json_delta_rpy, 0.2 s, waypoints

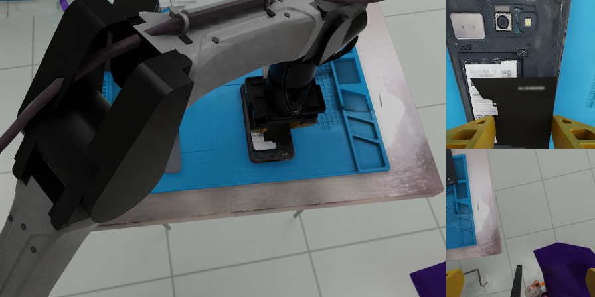R 277 -354 320, 47 1 -88, 1 -100 -1, 94. L 325 -17 28, -1 0 -100, 15 -99 -1, 41. Camera 42 61 570, 40 1 -92, 3 -100 1

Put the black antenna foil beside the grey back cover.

{"right": {"position": {"x": 0.0, "y": 0.0, "z": 0.2}}, "left": {"position": {"x": 7.4, "y": 29.0, "z": 36.6}, "rotation": {"roll": -3.5, "pitch": -3.7, "yaw": -0.9}, "grip": 0.40}}
